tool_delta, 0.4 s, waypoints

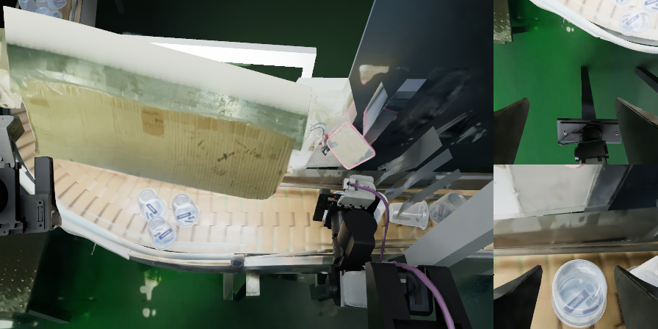R 215 743 361, 13 24 96, 99 0 -13, 72. L -334 500 206, -5 89 46, 100 2 7, 87. Camera 811, 0 86 52, 100 0 0

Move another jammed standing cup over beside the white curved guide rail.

R484502502500496501465 L500500500500500500500
